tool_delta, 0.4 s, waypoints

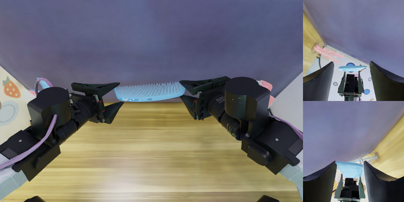R 96 435 309, -34 39 86, 11 92 -38, 45. L -100 453 304, 45 35 83, -10 -90 43, 60. Camera 717, 0 85 53, 100 0 0

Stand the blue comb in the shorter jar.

R500500500500500500489 L500500500500500500476
